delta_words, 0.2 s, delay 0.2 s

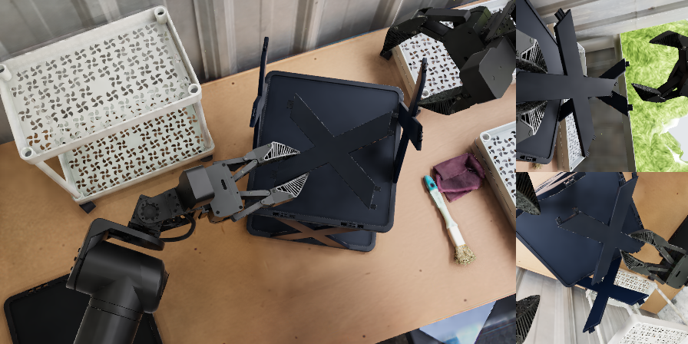R 200 783 413, -59 81 6, -61 -49 62, 91. L 66 888 318, 90 17 39, 37 13 -92, 32. Camera 1131, 0 95 33, 100 0 0

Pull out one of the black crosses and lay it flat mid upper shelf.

R right 27 down 11 near 4 tipaway 9 ccw 3 tipleft 8 open 1 L right 5 down 17 away 4 tipnear 12 ccw 12 tipleft 4 close 32
